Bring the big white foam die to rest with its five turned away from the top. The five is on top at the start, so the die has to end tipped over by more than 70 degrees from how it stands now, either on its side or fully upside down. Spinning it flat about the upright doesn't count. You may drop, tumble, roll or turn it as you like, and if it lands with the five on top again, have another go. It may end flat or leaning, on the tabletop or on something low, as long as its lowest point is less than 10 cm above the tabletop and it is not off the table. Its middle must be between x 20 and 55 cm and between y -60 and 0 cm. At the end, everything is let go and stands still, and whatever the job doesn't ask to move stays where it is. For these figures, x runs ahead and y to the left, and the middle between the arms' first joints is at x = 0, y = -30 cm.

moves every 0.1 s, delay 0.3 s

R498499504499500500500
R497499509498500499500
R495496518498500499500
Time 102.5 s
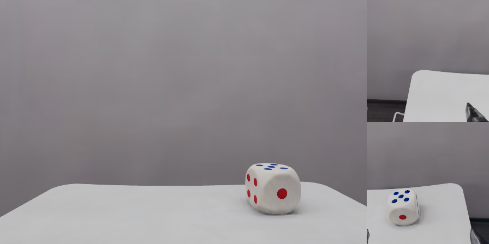C503 R566495323488519597599512510088 L422492326502513599600499499088

R493492525500500498500
R490494529501499498500
R488497530501499498500
R485503530501500497500
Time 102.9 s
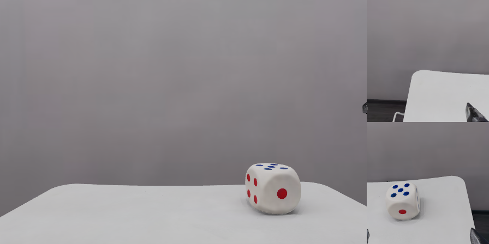C503 R564499328487528595599511510088 L422492326502513599600499499088

R484507530501500497500
R483514528501500497500
R481518527501500497500
R480524522502500497500
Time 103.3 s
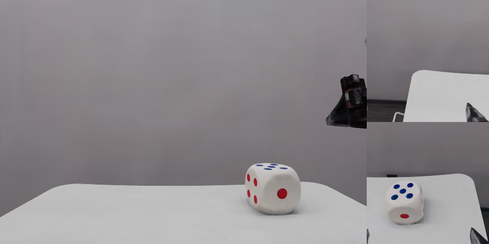C503 R557505338486535593599507512088 L422492326502513599600499499088

R480529518502500497500
R483526512502500498500
R486522508502500498500
R491514505
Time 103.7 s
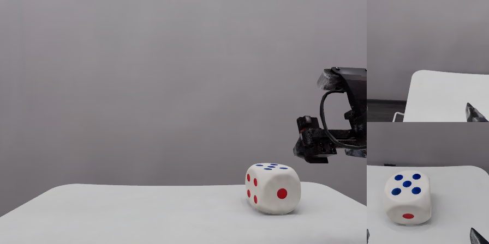C503 R549520346487540591599502514088 L422492326502513599600499499088

R495509502502500499500
R498501502
R500498501
R501497501
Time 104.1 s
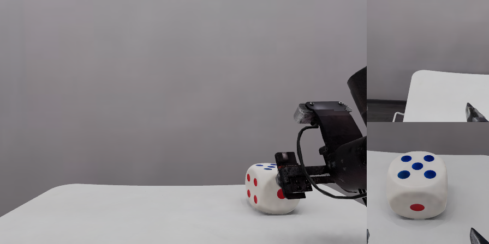C503 R545527347486540591599499515088 L422492326502513599600499499088

R501498501
hold
hold
hold
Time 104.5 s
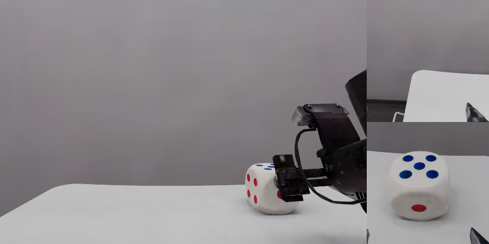C503 R545527347486540591599499515088 L422492326502513599600499499088

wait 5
R495505510
R490510520
R491510522
R495509519
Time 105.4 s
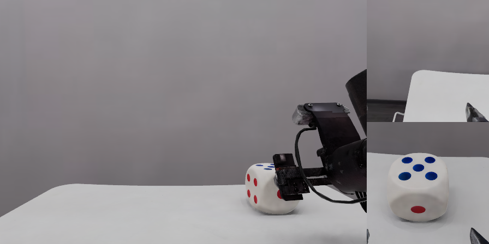C503 R545527348487539591599499514088 L422492326502513599600499499088

R497510519
R496511520
R495511521
R496511520
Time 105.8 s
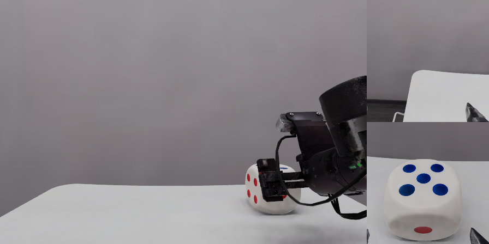C503 R542531358487538592599499514088 L422492326502513599600499499088

R498508512
R498507508
R497507510
R497505508499499500474
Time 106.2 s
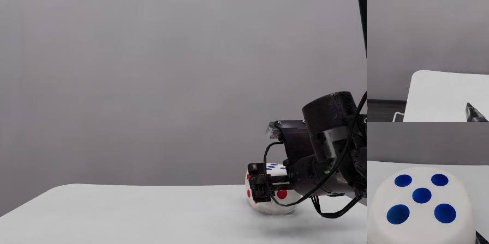C503 R541533364487538592599499514088 L422492326502513599600499499088

R498503503499499500474
R498502500499499500484
R498501500499499500488
R499490499491499499489
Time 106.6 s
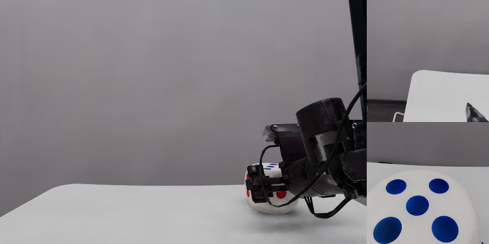C503 R541535367488538592599499514074 L422492326502513599600499499088

R499478499483499498489
R498483499487500499490
R500500496492500500490
R501509495495500500490
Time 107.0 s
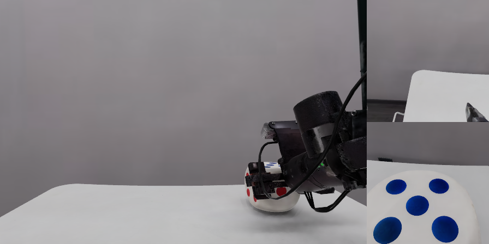C503 R540528368488547588599498515073 L422492326502513599600499499088

hold
hold
hold
hold
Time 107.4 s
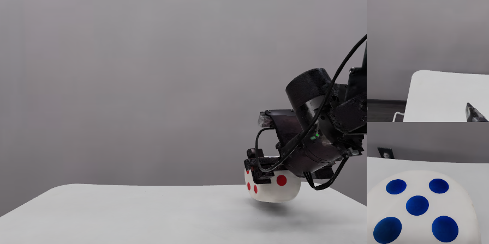C503 R540530367489552585599498514073 L422492326502513599600499499088

hold
hold
hold
hold
R500498500496500499490
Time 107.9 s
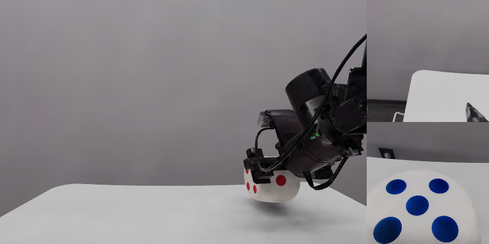C503 R540530367488552585599499515073 L422492326502513599600499499088

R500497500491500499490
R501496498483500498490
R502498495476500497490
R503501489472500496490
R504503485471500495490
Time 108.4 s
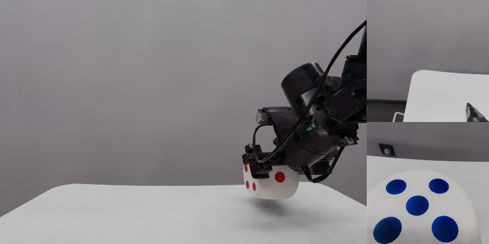C503 R540528368488560579599499515073 L422492326502513599600499499088

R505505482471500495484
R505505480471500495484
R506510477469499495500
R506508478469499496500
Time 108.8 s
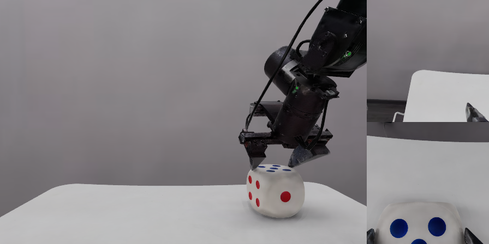C503 R540524367492581558599500515064 L422492326502513599600499499088

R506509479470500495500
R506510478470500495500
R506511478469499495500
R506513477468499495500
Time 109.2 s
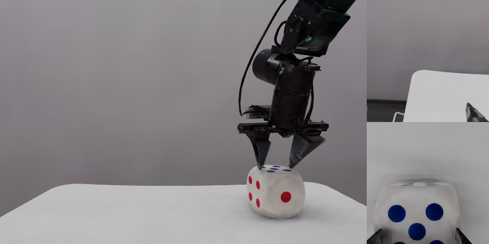C503 R541525364496596528599500515062 L422492326502513599600499499088

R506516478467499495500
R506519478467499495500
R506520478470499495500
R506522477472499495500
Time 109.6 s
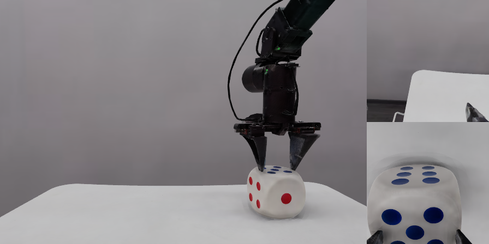C503 R541527363501600494599500514062 L422492326502513599600499499088

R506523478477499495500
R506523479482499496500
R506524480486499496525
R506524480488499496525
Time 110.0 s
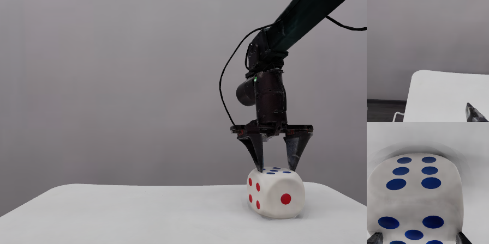C503 R542527363501597475599502514062 L422492326502513599600499499088

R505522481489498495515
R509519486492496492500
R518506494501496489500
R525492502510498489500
